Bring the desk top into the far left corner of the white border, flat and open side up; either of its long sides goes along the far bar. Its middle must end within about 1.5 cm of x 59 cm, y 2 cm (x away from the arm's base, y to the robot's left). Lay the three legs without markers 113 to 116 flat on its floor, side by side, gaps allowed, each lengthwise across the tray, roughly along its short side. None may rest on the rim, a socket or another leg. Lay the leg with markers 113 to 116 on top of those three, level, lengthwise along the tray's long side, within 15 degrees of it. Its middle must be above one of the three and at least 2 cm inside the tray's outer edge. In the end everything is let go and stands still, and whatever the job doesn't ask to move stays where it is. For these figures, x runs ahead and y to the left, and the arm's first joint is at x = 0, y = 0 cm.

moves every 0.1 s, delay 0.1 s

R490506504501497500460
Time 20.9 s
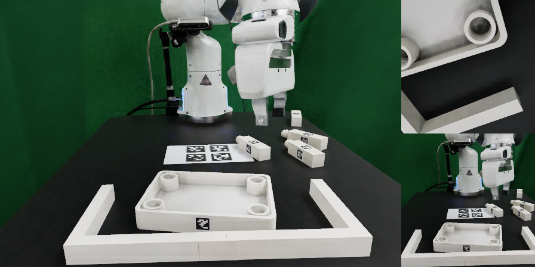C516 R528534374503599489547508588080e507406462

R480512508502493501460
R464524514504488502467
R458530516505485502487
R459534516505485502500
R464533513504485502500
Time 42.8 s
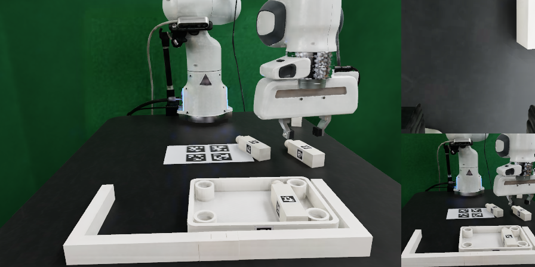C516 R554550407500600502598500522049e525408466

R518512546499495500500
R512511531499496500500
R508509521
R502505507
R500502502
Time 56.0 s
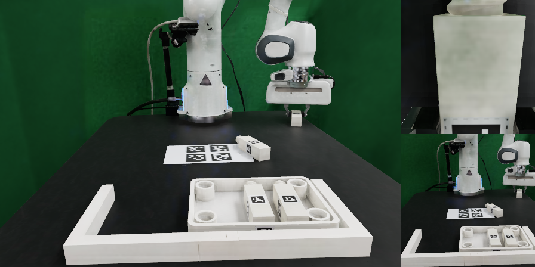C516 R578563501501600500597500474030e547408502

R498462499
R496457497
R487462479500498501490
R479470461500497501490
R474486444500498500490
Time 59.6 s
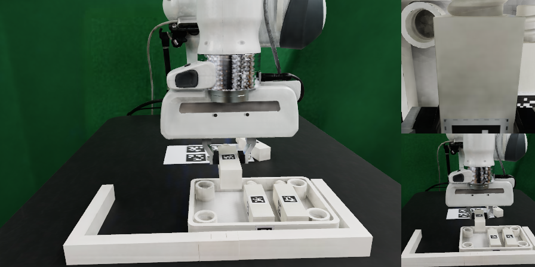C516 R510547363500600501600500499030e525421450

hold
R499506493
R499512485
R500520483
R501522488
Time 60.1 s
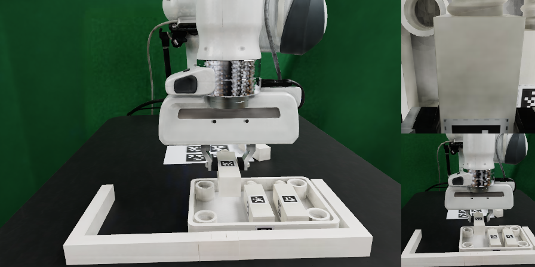C516 R509552359499600502600501499030e526424447

R501513495
R499509497
R497510499
R498510499
R500509498
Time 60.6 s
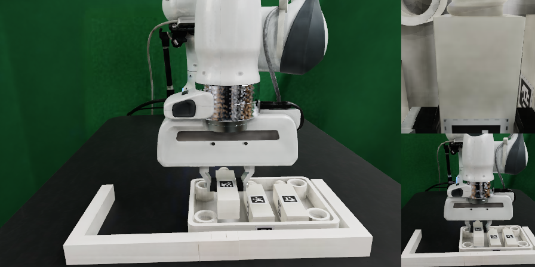C516 R508558358499600502600501499030e526429443

R501507498
R500508498
R499507498
R501505498
R501506499
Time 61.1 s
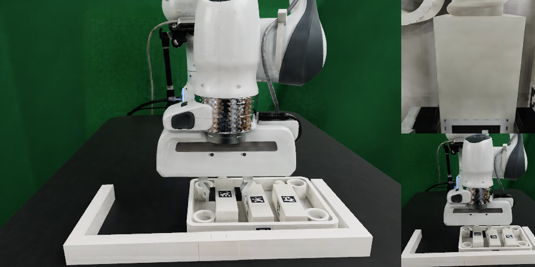C516 R508560358500600501600500499030e526431442

R501509499
R500507499
R501503498
hold
hold
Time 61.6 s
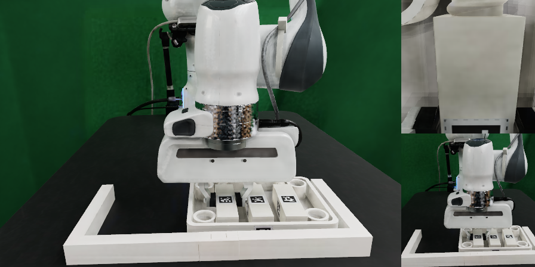C516 R509562358499600501600501499030e526432441

hold
R500501500500500499514
R500501500500500499505
hold
hold
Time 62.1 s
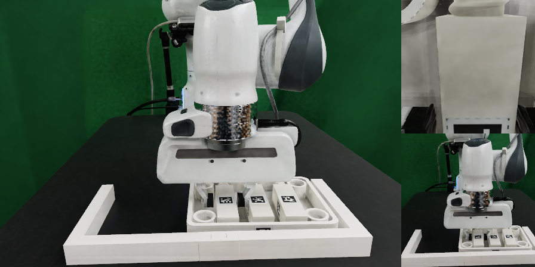C516 R509562358500600501600500499034e525432441

hold
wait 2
R500489500
R500479500
R501465505500499501500
R502461512
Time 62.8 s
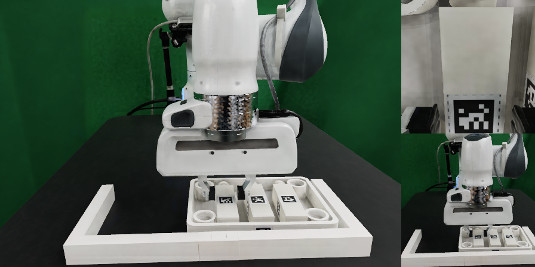C516 R509553358501600501600499500034e525426446

R509471533500496501516
R514483551500492500516
R516495561500491501507
R516499559499492501500
R516501557500492501500
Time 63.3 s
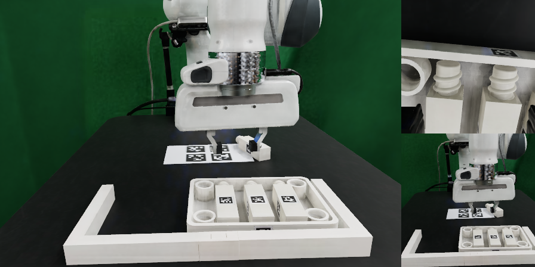C516 R517547383500600502599500513049e524412460

R516501558499492500500
R517501558499492500500
R517501557499492500500
R516504557500492500500
R517506556500493500500
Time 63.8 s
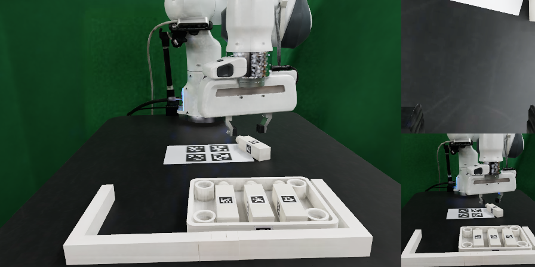C516 R526549413500600502596499528049e522404471

R515510551499493500500
R514512546499494500500
R509511532499495500500
R505509520499497500500
R501504507
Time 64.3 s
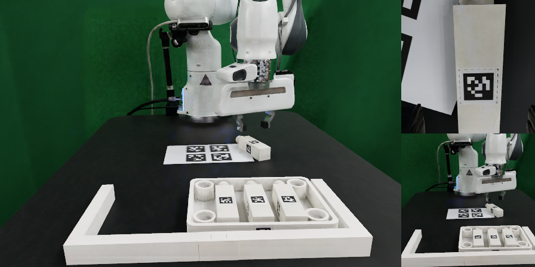C516 R531554430500600501593500536049e523403474

R500501503
hold
hold
R500507501
R499514501
R499514499
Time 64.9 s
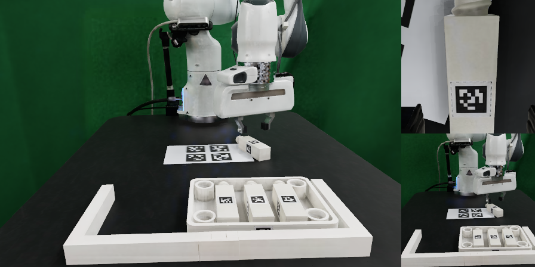C516 R531557431500600501593500537049e523405471

R500511498
R502508500
R500510501
R499510499
R501505499
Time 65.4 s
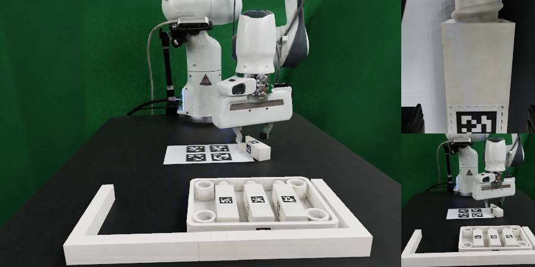C516 R530562431500600501593500537049e524409463

R501504500
R501506500
R500509500
R500506499
R500502500500500500470
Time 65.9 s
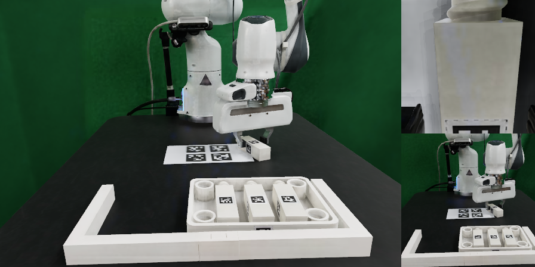C516 R530564431500600501593500536042e524411460

R501499500500500500470
R501500500500500500484
R501500500500500500491
R501500500500500500491
R501500500500500500491
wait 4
R500489500
R500478500
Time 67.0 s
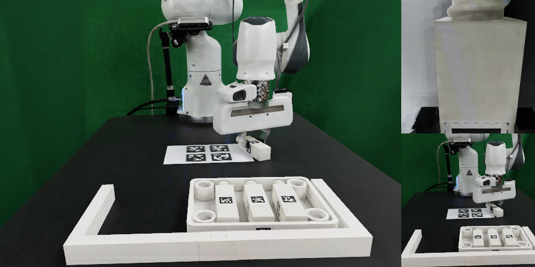C516 R530563430499600500593500537029e523409464

R501464501
R500459502
R497460487501488500490
R494461473501478501490e462482529
R490473455501475501490
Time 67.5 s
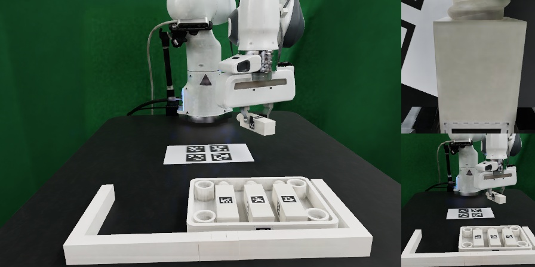C516 R531545425500600500586499550029e520400479

R491486447500473501490
R494502444500474501490
R497508448501475501490
R494506448501476500490
R493503446501476499490
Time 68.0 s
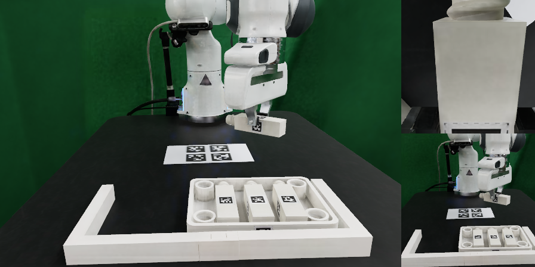C516 R527542394499600500548500587029e521405469

R494505446500475499490
R496507447500475500490
R495506450501477500490
R495505453501478500490
R496504465501484500490
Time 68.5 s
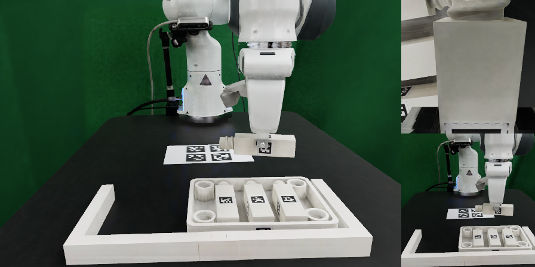C516 R525544368499600500508500600030e522413457

R497504477500490500490
R499502491500495500490
R499501497
R499502501
hold
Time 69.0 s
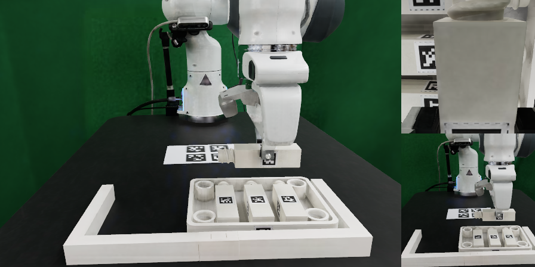C516 R524545364499600500501500600030e522416453

hold
hold
hold
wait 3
R498506492
R496511486
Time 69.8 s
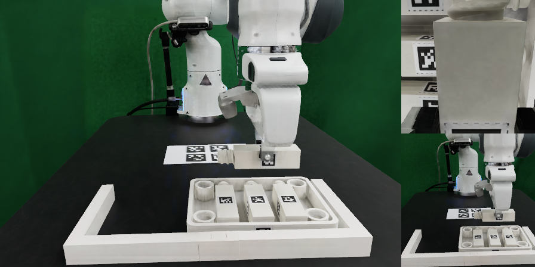C516 R524546363499600500501500600030e522418451

R496512487
R499510493
R502508497
R501510497
R499510497
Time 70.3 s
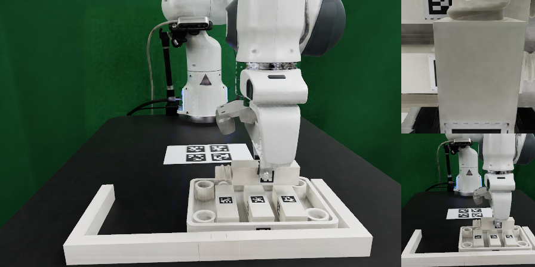C516 R523551360499600500501500600030e522422448

R500506497
R501505498
R501507499
R500508499
R500505498
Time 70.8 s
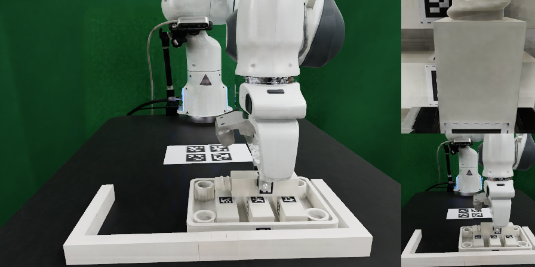C516 R522555360499600500501500600030e522424445

hold
hold
hold
hold
R501500500500500500521
R500500500500500500521
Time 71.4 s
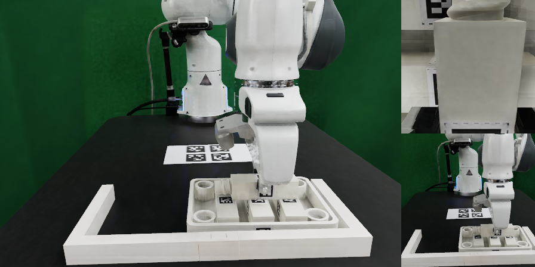C516 R523555359499600500501500600036e522425445

R500500500500500500513
hold
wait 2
R500491500
R500482500
R500467505
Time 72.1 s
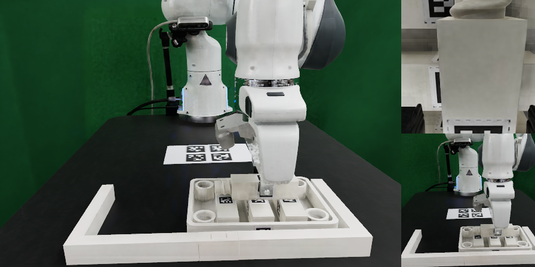C516 R523553359499600500501500600049e522422447

R499459510
R498462518501500500530
R497469523501500500530
R497481521500500501515
R498487515
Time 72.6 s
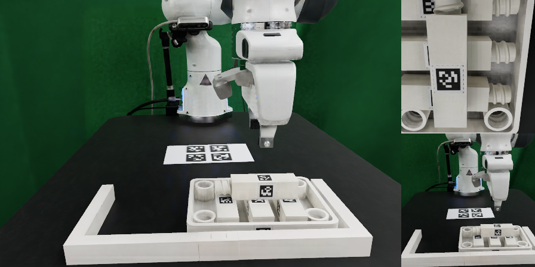C516 R522535366500600501501499600078e519412457

R500495507
R499499503
hold
hold
hold
hold
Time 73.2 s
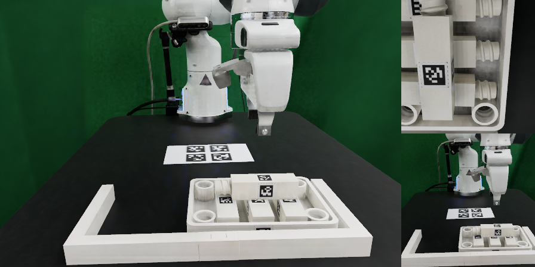C516 R522534368499600500501500600078e518410460

hold
hold
hold
hold
hold
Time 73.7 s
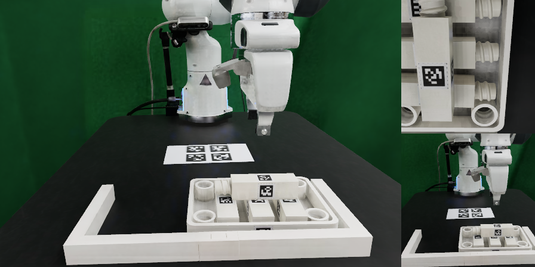C516 R522534368499600500501500600078e518410460

hold
hold
hold
hold
hold
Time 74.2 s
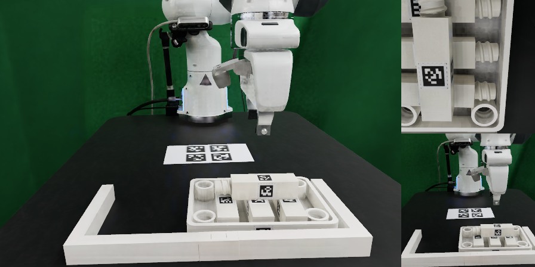C516 R522534368499600500501500600078e518410460

done
